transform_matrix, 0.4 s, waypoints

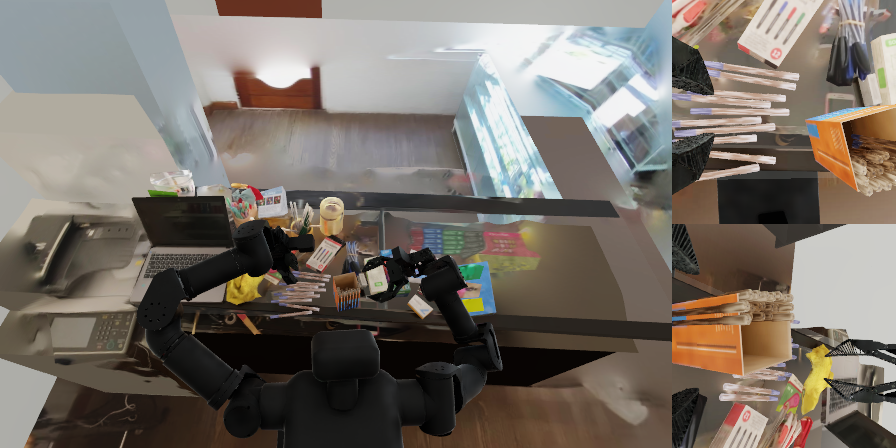R 388 -85 104, -11 85 -52, 99 11 -2, 95. L 422 140 130, -1 -27 -96, -100 3 0, 37. Camera -115 34 1206, 57 -3 -82, -3 -100 2
right matrix: -0.040 0.994 -0.106 0.388 0.518 0.112 0.848 -0.085 0.855 -0.021 -0.519 0.104; gripper: 0.095
left matrix: -0.027 -1.000 -0.007 0.422 -0.962 0.028 -0.270 0.140 0.270 0.000 -0.963 0.130; gripper: 0.037

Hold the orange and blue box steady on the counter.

right matrix: -0.084 0.980 -0.182 0.388 0.514 0.199 0.835 -0.063 0.854 -0.024 -0.520 0.090
left matrix: -0.059 -0.998 -0.013 0.436 -0.974 0.061 -0.219 0.116 0.220 -0.001 -0.976 0.114; gripper: 0.034
